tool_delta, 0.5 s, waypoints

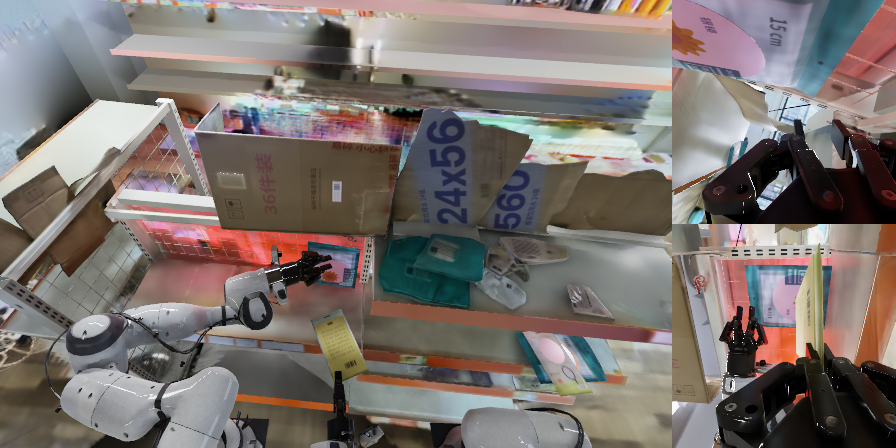R 39 1025 269, -4 4 100, 0 100 -4, 8. L 1 905 602, 90 10 42, -5 -95 32, 32. Camera 1138, 2 76 65, 100 -3 0

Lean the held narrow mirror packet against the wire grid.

R508475556492512537492 L444466456531477516499
